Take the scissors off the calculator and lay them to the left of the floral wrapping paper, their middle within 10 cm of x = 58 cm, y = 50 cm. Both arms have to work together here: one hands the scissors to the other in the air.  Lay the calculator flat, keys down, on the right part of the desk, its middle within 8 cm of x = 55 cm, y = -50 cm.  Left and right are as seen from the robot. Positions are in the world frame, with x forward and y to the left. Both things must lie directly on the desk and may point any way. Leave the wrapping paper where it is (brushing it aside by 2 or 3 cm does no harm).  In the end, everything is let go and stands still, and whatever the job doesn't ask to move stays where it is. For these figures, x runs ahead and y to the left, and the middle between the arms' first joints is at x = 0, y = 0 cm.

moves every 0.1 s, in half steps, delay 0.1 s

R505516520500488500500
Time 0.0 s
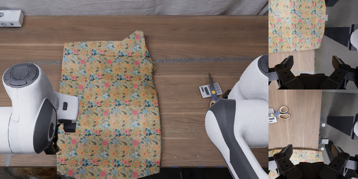C564 R568711322499600501505501400085e574628203 L445715315500600496502496400085e448628199

R512532543500478500500
R517548563500464500500
R522562577498456500500
R522568585496452498500
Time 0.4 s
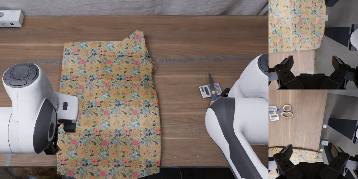C564 R570714326498600502516503401085e574626207 L445715315500600496502496400085e448628199

R522568589496450498500
R522568589498448498500
R522566591498448498500
R522566589498448498500
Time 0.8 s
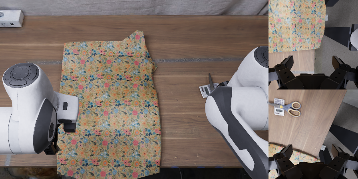C564 R573723336498600502539502408085e576622221 L445715315500600496502496400085e448628199

R522564589498448498500
R522566589498448498500
R524566589498448498500
R524568591498448498500
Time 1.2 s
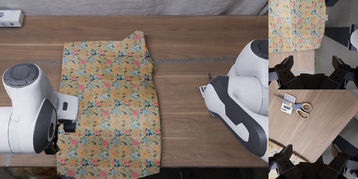C564 R575731347498600501561502421085e576620237 L445715315500600496502496400085e448628199

R522568591498448498500
R520568591500450500500
R518570591500450500500
R518572589500450500500
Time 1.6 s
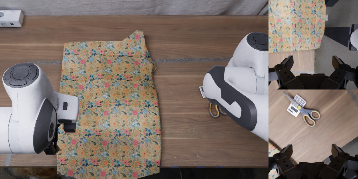C564 R579739357500600500579500439085e575621252 L445715315500600496502496400085e448628199

R518574587500450500500
R518576585500450502500
R518580583500450502500
R520584581500450500500
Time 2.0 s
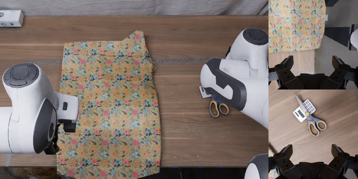C564 R581748368500600500592500461085e573625266 L445715315500600496502496400085e448628199

R520586577500450500500
R516592573500450500500
R513594567500450502500
R509600559500450502500
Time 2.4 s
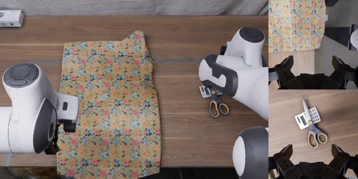C564 R584758376501600499599499485085e572631278 L445715315500600496502496400085e448628199

R507600552502452502500
R504578540502466502500
R503570530502476502500
R499562524502482504500
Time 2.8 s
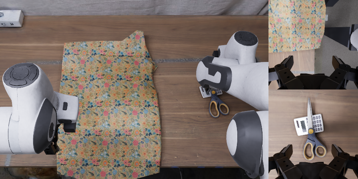C564 R585770381501600499600499506085e573637288 L445715315500600496502496400085e448628199

R499556520502484504500
R499552516502488504500
R499546514504492502500
R497542514504494502500
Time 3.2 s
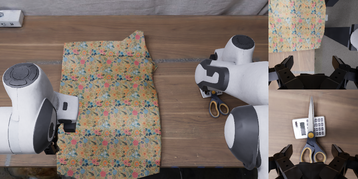C564 R586777382501600498599499513085e573641292 L445715315500600496502496400085e448628199

R497536514
R497534512
R497532512
R499534512
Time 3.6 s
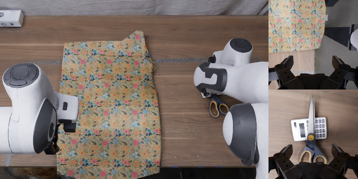C564 R585781383501600499599499515085e573643294 L445715315500600496502496400085e448628199

R499530512
R498524510
R498518510
R498514510
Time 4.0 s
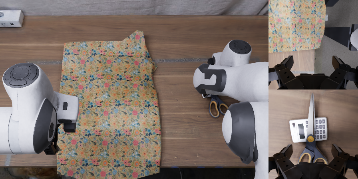C564 R586783383502600499599499515085e573644296 L445715315500600496502496400085e448628199

R498514510
R498514510
R500512508
R500512508
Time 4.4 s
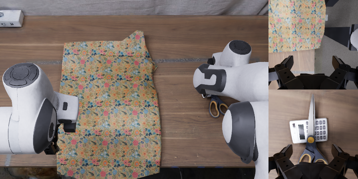C564 R586783383501600499599499515085e574644296 L445715315500600496502496400085e448628199

R498510508
R498510506
R498510506
R498510506
R498510506
R498510506
R498510506
R500508504
R500506504
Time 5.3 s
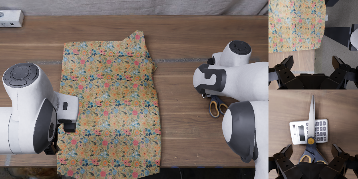C564 R585784384501600500599500515085e574645296 L445715315500600496502496400085e448628199

hold
hold
hold
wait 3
R498500500500500500480
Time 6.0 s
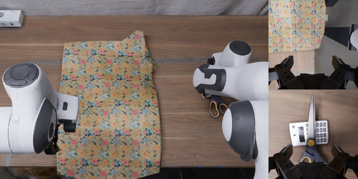C564 R585785384500600500599500515085e574645297 L445715315500600496502496400085e448628199

R496502502500500500480
R496502502500500500463
R496504502500500500473
R496504502500500500460
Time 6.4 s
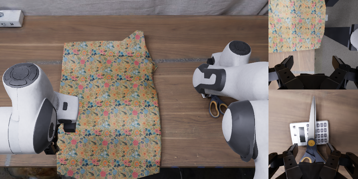C564 R585785384500600500599500515057e574645297 L445715315500600496502496400085e448628199

R498502502500500500460
R498502502500500500460
R500500502500500500468
R500500500500500500475
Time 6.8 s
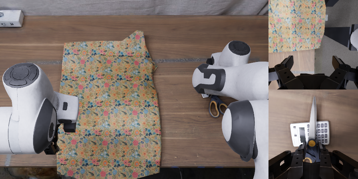C564 R585785385500600500599500516025e574646297 L445715315500600496502496400085e448628199

R500502500500500500475
R500502500500500500475
hold
R490476498498502502490 L503512514501500488500
R480450495496504504490 L509522530501500478500
R470422491488512509490 L512532541502500466500
R465398482477520517490 L516538547500500460500
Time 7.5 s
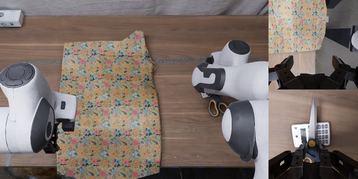C564 R583784385499600500599501515025e574645297 L445716316504600497502497400085e447628200

R469402480477520515490 L514534541498500466500
R469400480473524519490 L516534545498500466500
R463404474469530521490 L518532551500502462500
R453406472465534524490 L519534557500502458500
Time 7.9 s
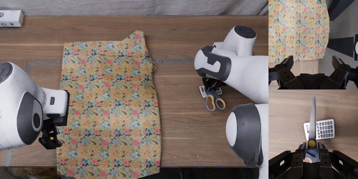C564 R578771385489599490599511506025e575642293 L446720321521598498502497400085e444625207

R445406471463536526490 L517536559500502456500
R437410471461536526490 L515540561500500456500
R433412469459536526490 L515540561500500456500
R427420468459536526490 L515542563500502458500
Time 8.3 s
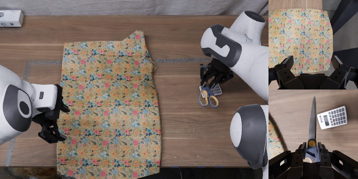C564 R570760382473594478596525487025e576641292 L449724327542591499502498400085e440622217

R423426468459536526490 L515542563500502458500
R419436468459536526490 L515540563500502458492
R417444468457536526490 L515540559498502456492
R416454466457536526490 L515538557498504456491
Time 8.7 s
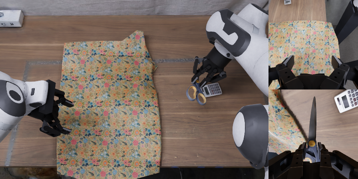C564 R558750379454583469587535466025e577641292 L451729334560580501503499400079e439621232

R414460466457534526490 L515538559498504456500
R412464466457534526490 L517538559500504456494
R410466464455532526490 L519540561500504456500
R408470461455532526490 L519540561500504456494
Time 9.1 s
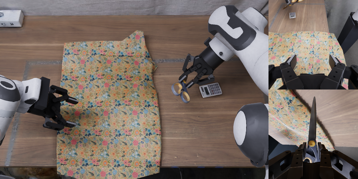C564 R546745376438571466575540447025e578642293 L453733339574567501503499400072e439621246

R406474457455532526490 L519540559500502456500
R406476453455532526490 L517540559502502454494
R406476449455532528490 L517540557502502454500
R408476447455532528490 L519538557502502454493
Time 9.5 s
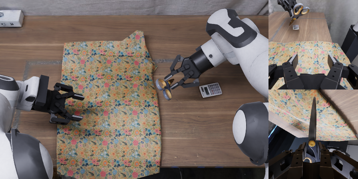C564 R530742374421552467556538427025e578643295 L457738347588547501502498400064e441627267

R408474447455530528490 L523538557502502454500
R410474450455530528490 L529534556504502452494
R408474449455530526490 L532532552504502452500
R408476451457530526490 L538528548504500452494
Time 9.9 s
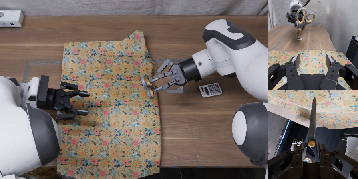C564 R516740370409532473537531412025e577643295 L461742353596528502502498400056e440636282

R408478451457530526490 L540522544504500452500
R408478453457532524490 L548514534504500452495
R410478452457532524490 L553506529504500452500
R414478452459530522490 L555500521504500464500
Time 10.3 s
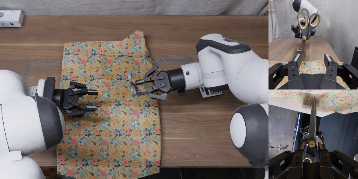C564 R501738367402513485517518403025e576643295 L468745358600507502502498400051e439646293

R418478452461526520490 L555498517503500474500
R446480459471516513490 L537494514503498482500
R472482467482508505490 L535488512505498488500
R491482476488502499490 L535488512504498490500
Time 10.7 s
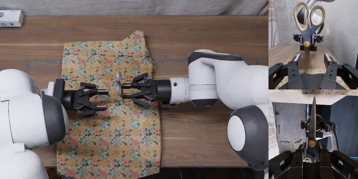C564 R490737363400499497503504400025e575643295 L476746359600496501501498400050e439650298

R499482482492500498490 L540488510502498492500
R499482480492498498490 L544490508502498494500
R499482480494498498490 L538494506
R499482478494498498490 L534496504
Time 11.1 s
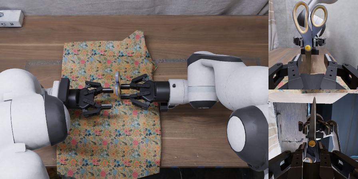C564 R489737363400499499501502400025e574643294 L481745360600493500500499400050e440651298

R499484478494498498490 L530496503
R499484478494498498490 L528498503
R499484478494496498490 L524496503
R499484478494496496490 L524496503
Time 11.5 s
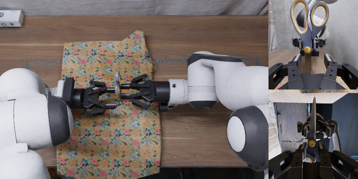C564 R489737363400499499501502400025e574643294 L485745360600493500500499400050e441651298

R499484478494496496490 L524494503
R499484478494496498490 L526494503
R499484478494496498490 L522494503
R499484476494496498490 L516494503
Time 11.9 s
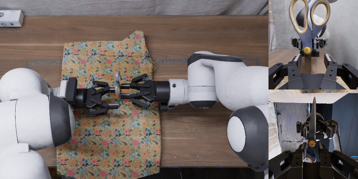C564 R489737363400499499501502400025e574643294 L487745360600492500500499400050e442650298

R499484476494496498490 L512494503
R499484476494496498490 L508494502
R499484476494496498490 L506494500
R499484476494496498490 L506494498
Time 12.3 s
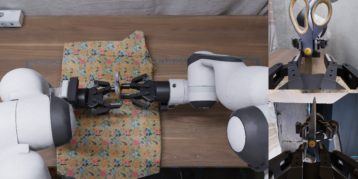C564 R489737363400499499501502400025e574642294 L488744361600492501501499400050e442650298

R499484478494496498490 L504496498
R499488484
R499492488
R498498492
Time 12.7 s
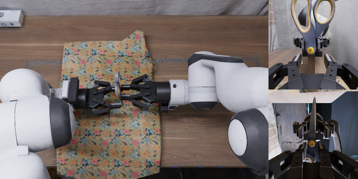C564 R489736361400500499501500400025e574641292 L489744360600492502502499400050e443649297

R498500494
R498502496
R498502496
R498502496
R498502496
R498502496
R498500496
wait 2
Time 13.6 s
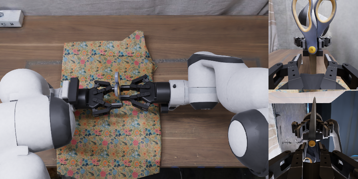C564 R489735361400500498502499400025e574640292 L489744360600492502502500400050e443649297

hold
hold
hold
hold
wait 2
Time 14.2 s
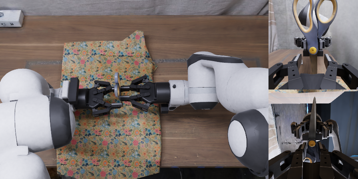C564 R489735360400500498502499400025e574640292 L489744360600492502502500400050e443649297

hold
hold
hold
hold
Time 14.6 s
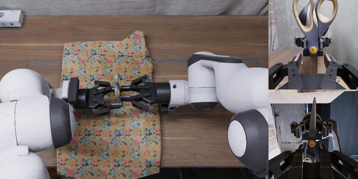C564 R489735360400500497503499400025e574640292 L489744360600492502502500400050e443649297

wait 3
L500500502500500500460
L500500502500500500460
L500500500500500500460
L500500500500500500463
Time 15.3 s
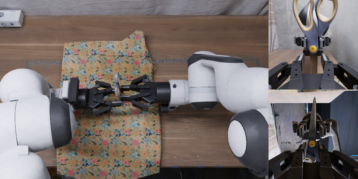C564 R489735360400500497503499400025e574640292 L489744360600492502502500400032e443649297

L500500500500500500473
L498500500500500500482
R496502498 L498502500500500500484
R496502498 L498502500500500500484
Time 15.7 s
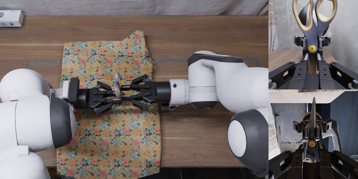C564 R490735361400500497503500400025e574640292 L489744360600492502502500400017e443649297

R496502498 L498500500500500500484
R496502498
R496502498
R496502498
R496502498
R496502498500500500520
R496502498500500500520
R498502498500500500520
R500502500500502500512
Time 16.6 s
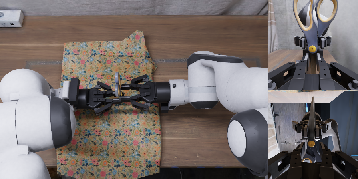C564 R489735360400500497503499400038e573640292 L489744360600492502502500400016e443649297

R504502504
R508502506
R508502506
R508502506
R508502506
R508502506
R508502506
R506502504
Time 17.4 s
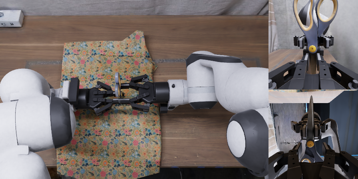C564 R489735360400500496504499400046e573640292 L489744361600492502502500400016e443649297

R532502504500502498500 L472502499500500502490
R556504503502500496500 L448504497
R580504502503498486500 L422506496499500512490
R594502499503496480500 L406508493497502520490
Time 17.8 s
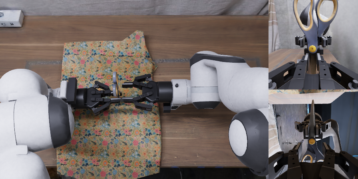C564 R493736362400501499501499400046e575640291 L486744361600493504504500400016e442649297

R596500501503494470500 L400508493497502528490
R594498501506492464500 L402506497494502534490
R588502504506492458500 L406502499492502540490
R586506510506494456500 L410498502492500542490
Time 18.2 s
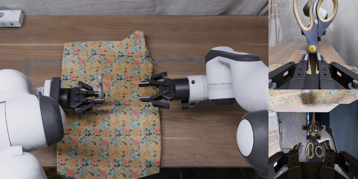C564 R508737363401513497503501400046e577638288 L470747361600506505505500400016e438648295

R583512518504494454506 L410496502492500542490
R583516524504494454506 L410496502490500542490
R585520530506494454509 L410498502490500542490
R584522534506494454500 L410502504490498544490
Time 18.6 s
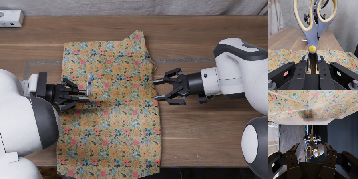C564 R521739365406533496505502400052e578634283 L456748363597525506507499400016e437644291

R584524536506494454509 L410502506492498544490
R582524538506494454500 L410502506492498544490
R582524542506494454508 L412502508490498542490
R580524544506494454500 L411502510490498542490
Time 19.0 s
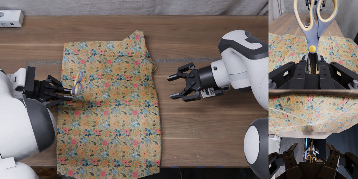C564 R534743370414551495508503400061e578633282 L441750365589545507509498400016e436641288

R580526544506494454507 L411504512490498544490
R580526546506494454500 L409504512490498544490
R582528548504494454509 L409504512492498544490
R582528550504494454505 L409502512492498544490
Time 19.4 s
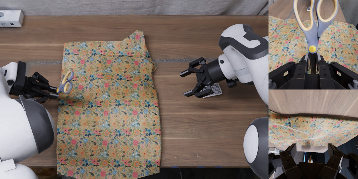C564 R547746375427568494511504401070e578633282 L427751367578562507511497401016e436640287

R582532552506494454508 L407502511492498542490
R583536554506494454500 L407502513492496542490
R581542554506494454507 L405506513492496544490
R581546554506494454500 L405510515490496544490
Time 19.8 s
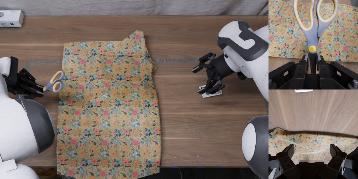C564 R558749379440580495514504401078e578634283 L414752369566575506512497401016e436640287

R579552554506494454506 L405516515490496544490
R577554554506494456500 L403522517490496544490
R574560552506496456500 L401530517490496544490
R572566552506496454500 L401536517490496544490
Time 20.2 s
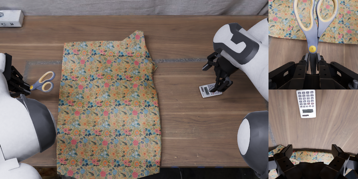C564 R571756384461592495517502402085e577636287 L399754371548588506515498401016e437641288

R566572547506494454500 L403542517492496546490
R560578545508494454500 L405548517492496546490
R550584541508494456500 L413556516492494546490
R544588536508494458500 L419564514490494546490
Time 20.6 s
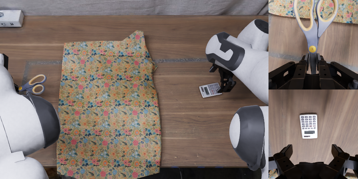C564 R581766388480598497519501402085e575640292 L385760373529595504517499402016e438644292

R534592532506494464500 L433576511490496544490
R527588527505496472500 L445578509492496542490
R519566525505496480500 L462560506492496532490
R517556525507496486500 L470552503495496526490
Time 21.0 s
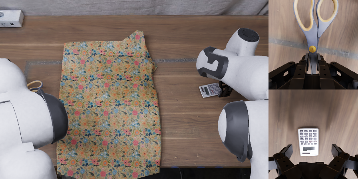C564 R585779389494600497521499402085e572646297 L377771375512599502519499402016e440650297

R517544527507496488500 L474542501495498520490
R515538527506498490500 L474534501497498518490
R511528527504498492500 L478522501497498514490
R509518524504496494500 L484520503499498512490
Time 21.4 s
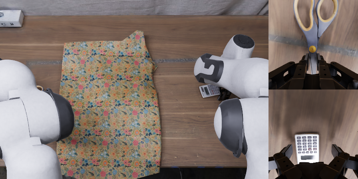C564 R587786389497600498521499402085e571649300 L375779374505600500519499402016e442654301

R507508526504496494500 L490518506500498508490
R505504526506496494500 L494514508500498508490
R505502524506498494500 L496514508500498506490
R505502522504498494500 L494514510502496506490
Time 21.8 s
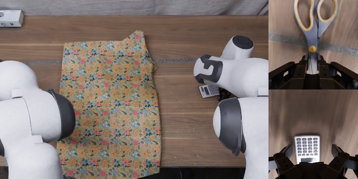C564 R587787390497600498521498402085e571650301 L374782374503600499519498402016e442656302

R505504522504498494500 L494514510502496506490
R505504520504498494500 L491514512502496504490
R505504520504496494500 L493512512
R505504520504496494500 L491510512
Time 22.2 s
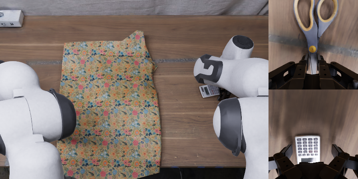C564 R587787390497600498521499402085e571650301 L374784373502600498519498402016e442657303

R505504520504496494500 L491506512504496504490
R505504520504496494500 L491504514504496504490
R505504520504496494500 L493500514504496504490
R503504518504498496500 L493500514
